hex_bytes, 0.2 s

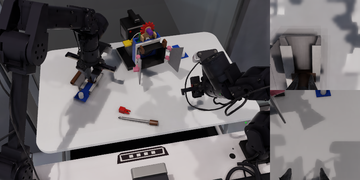R 201 613 550, -16 69 70, 97 0 23, 29. L -151 667 628, -8 100 3, 93 9 -36, 15. Camera 698, 0 76 65, 100 0 0

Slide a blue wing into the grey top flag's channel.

82F8F983B82B7D77D5A978047FC812800800800FFF
